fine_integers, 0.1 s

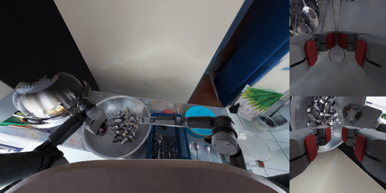R 362 9 293, 31 72 -62, -19 68 70, 34. L 379 342 53, 1 5 -100, -94 35 1, 9. Base. Head 0 50. Camera 78 0 892, 63 0 -77, 0 -100 0
36198,932,29255,-681,25334,11183,3412,37942,34201,5310,-17720,25528,495,885,0,0,0,0,8781

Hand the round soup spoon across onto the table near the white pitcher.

36180,931,29240,-674,25337,11164,3221,37942,34201,5309,-17721,25537,510,871,2,0,7,0,8780
